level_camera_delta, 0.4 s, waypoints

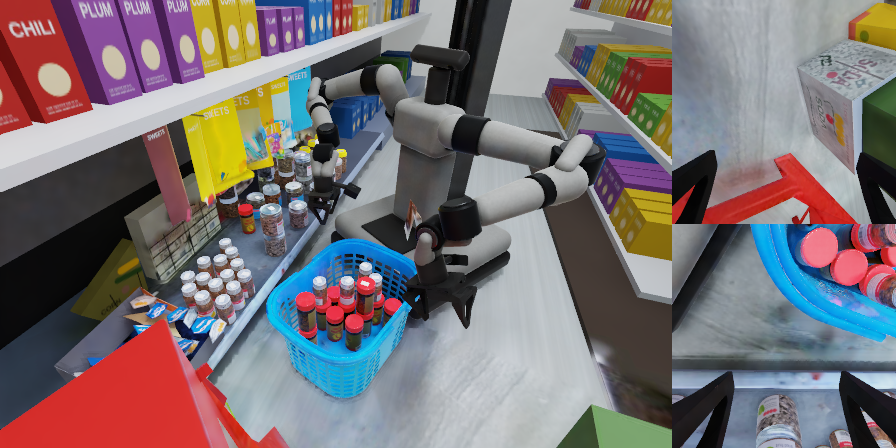R -29 572 880, 7 99 -9, -30 -6 -95, 68. L 222 551 464, 30 88 -36, 66 -47 -59, 89. Camera 761, 0 56 83, 100 0 0

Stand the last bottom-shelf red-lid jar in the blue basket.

R428539599528535519501 L500500500500500500501
